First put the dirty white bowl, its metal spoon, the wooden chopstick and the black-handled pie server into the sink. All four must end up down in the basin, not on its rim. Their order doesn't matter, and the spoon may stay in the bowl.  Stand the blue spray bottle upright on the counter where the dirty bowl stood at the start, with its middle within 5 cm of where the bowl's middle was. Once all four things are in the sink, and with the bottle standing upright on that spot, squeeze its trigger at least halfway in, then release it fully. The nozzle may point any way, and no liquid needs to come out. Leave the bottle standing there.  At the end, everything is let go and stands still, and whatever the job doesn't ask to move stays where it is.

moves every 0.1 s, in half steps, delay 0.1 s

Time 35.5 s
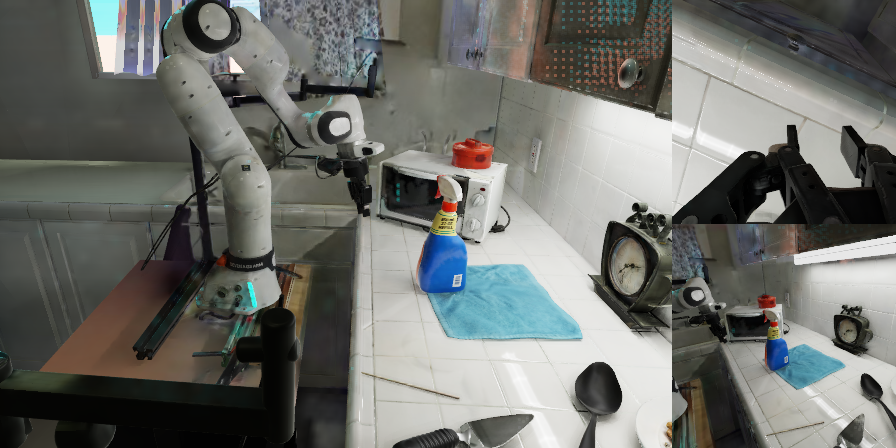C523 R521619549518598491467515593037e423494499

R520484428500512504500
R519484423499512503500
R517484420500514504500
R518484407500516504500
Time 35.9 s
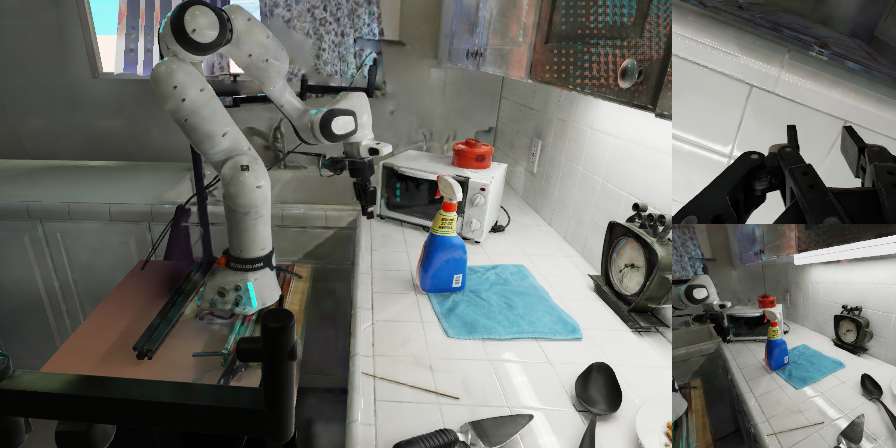C523 R524616537514599490473513595037e420495497

R516486425499512503500
R515486421501512502500
R515486416501512502500
R516486404501514502500
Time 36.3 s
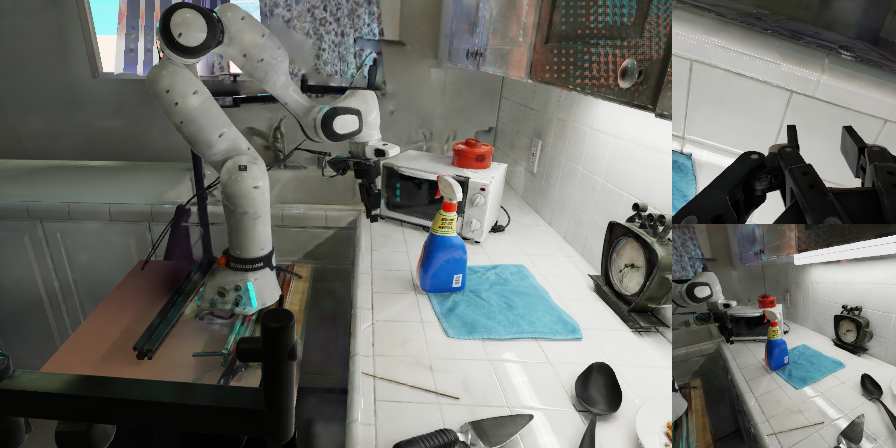C523 R525614527511599491478511597037e418495496

R513488420501512502500
R512490416500512500500
R512490411498512501500
R512490397498514501500
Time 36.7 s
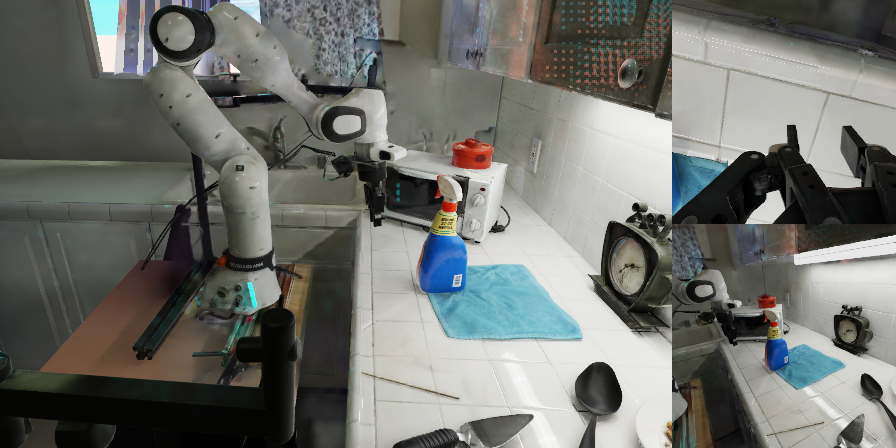C523 R527613517509599494484508598037e415496496

R511492414497510499500
R511494410497510499500
R509496404499510498500
R509496392500512500500
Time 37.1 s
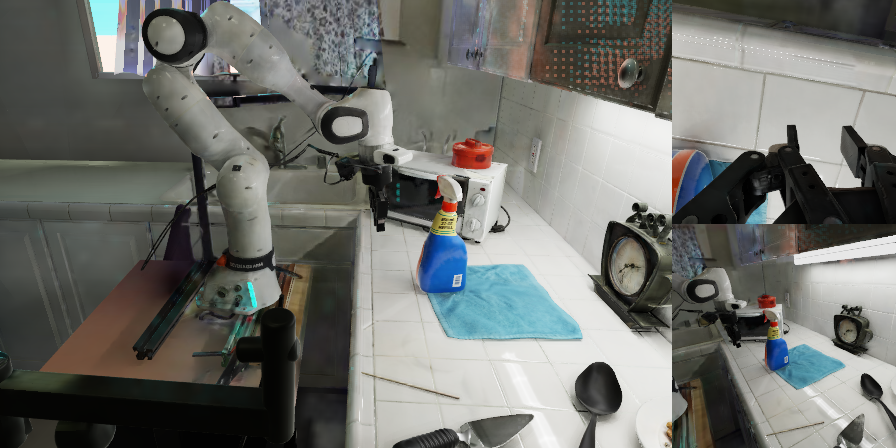C523 R528612504508600497490504599037e414496496

R508498409497510499500
R508500409497510499500
R509502404499510498500
R511504393499510498500
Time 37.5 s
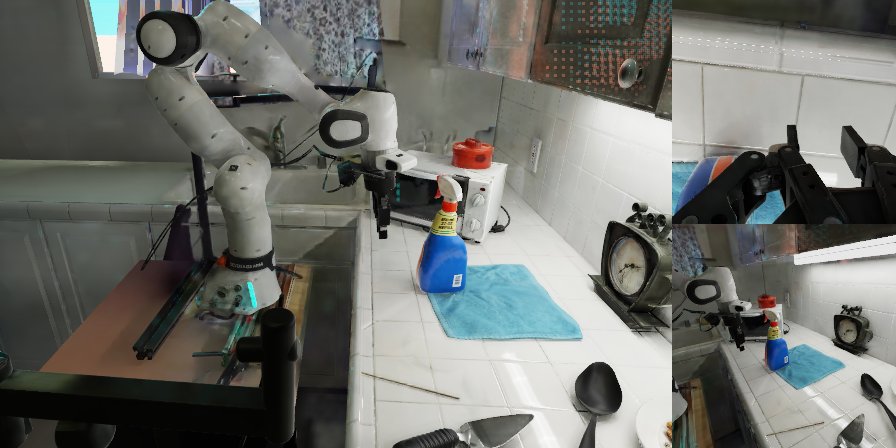C523 R528611494508600499495501600037e414497496

R512504409498508497500
R516506406498510497500
R521510400498510497500
R523512388498510497500
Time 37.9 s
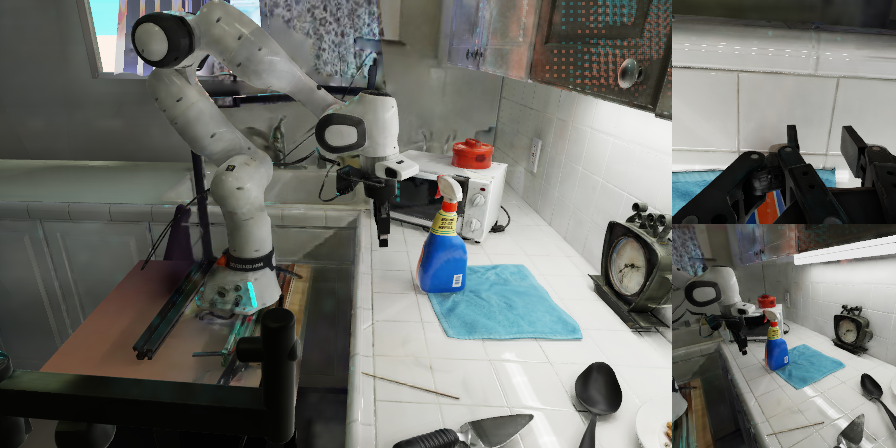C523 R528611483509600502499498600037e414496496

R523512404496508498500
R524516401496508498500
R525518395495510496500
R525520381497512495500
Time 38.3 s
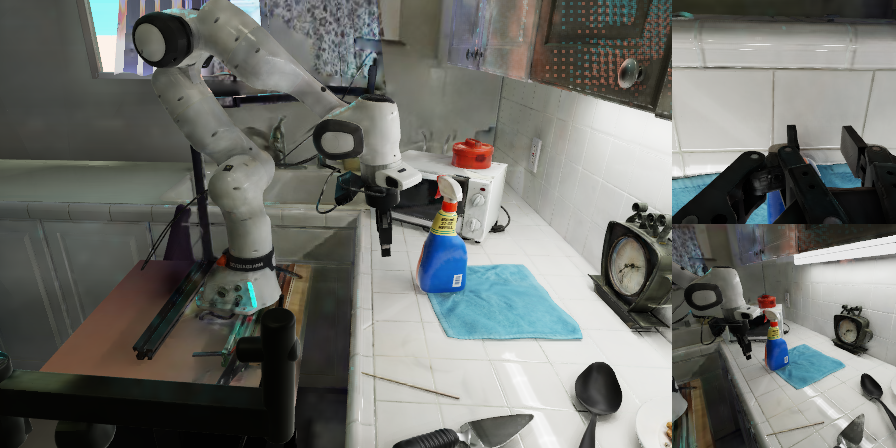C523 R529612471511599505504494600037e418495495

R522518398496510498500
R522520395494510499500
R523522392493510497500
R524524382495510496500
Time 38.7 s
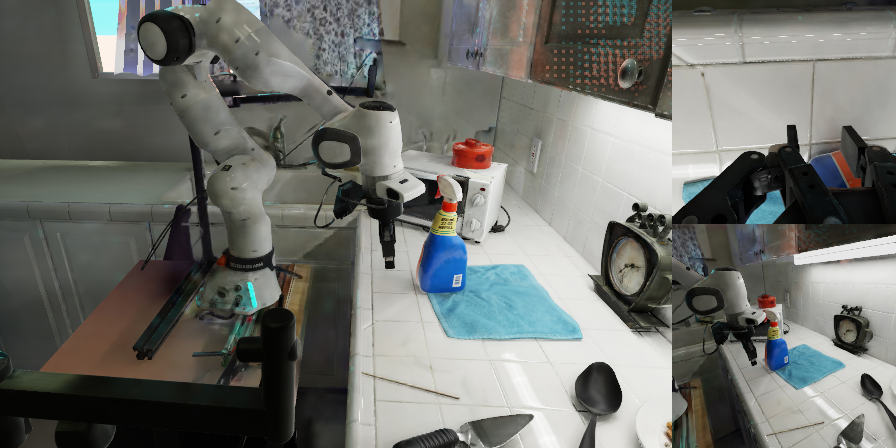C523 R530614459514599507508492599037e423494493

R520522399496508498500
R519522397495510496500
R521524393495512496500
R522526383496514493500
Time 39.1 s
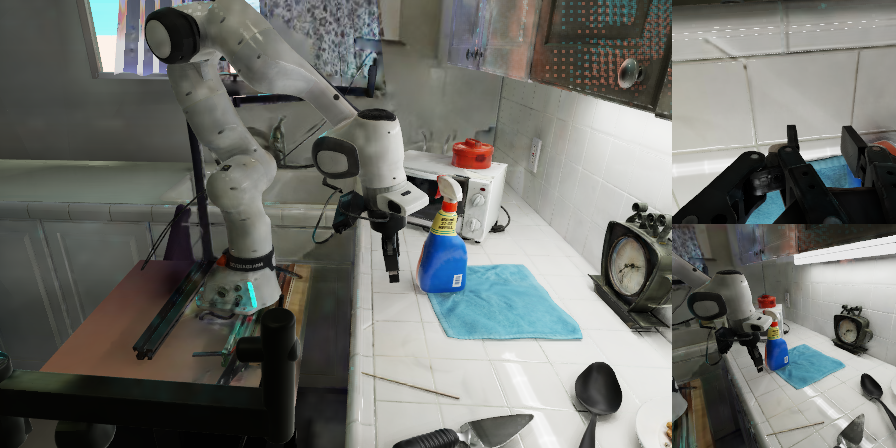C523 R531616449517598507511491599037e428493490

R518522400495510496500
R518524395493510497500
R517524391492512495500
R517526379491514494500
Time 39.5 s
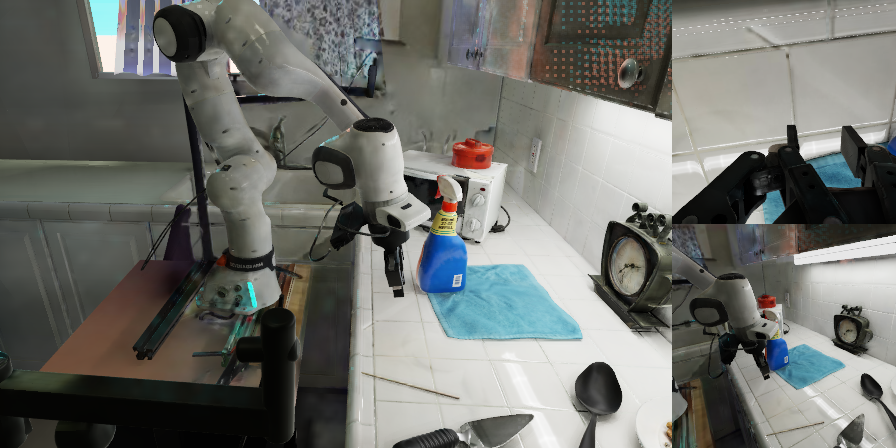C523 R532617438521598507515489598037e434492488

R516524399491512497500
R514524396491512497500
R516524392488512496500
R515524380487512494500
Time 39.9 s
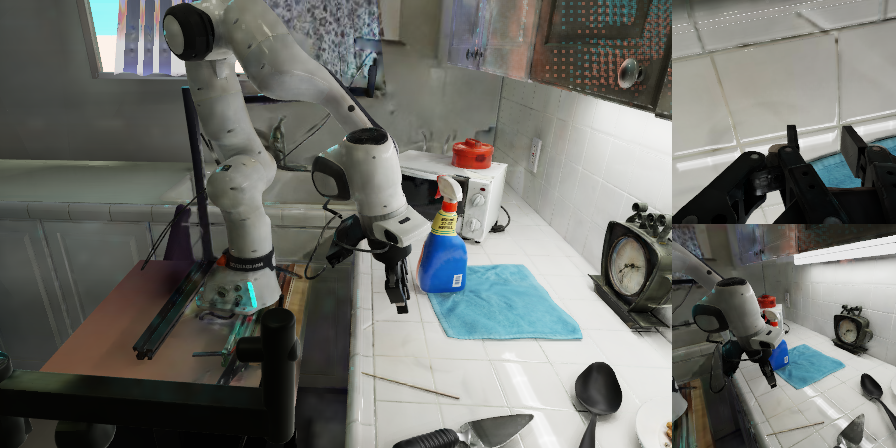C523 R533619426525597506520489597037e440492485

R510522398489510498500
R507522393487512499500
R508520387484512498500
R505520382482514498500
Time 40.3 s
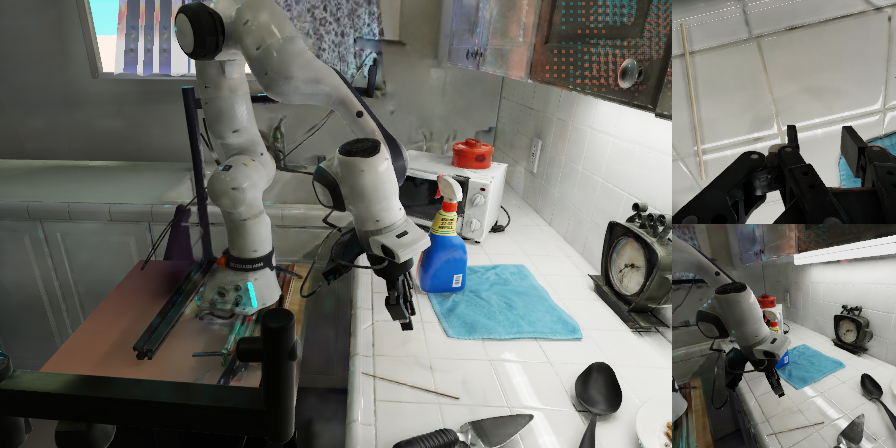C523 R534621415530595503525489596037e447492482

R504520395483512499500
R500520405484510501500
R500518412484510501500
R499516417485510503500
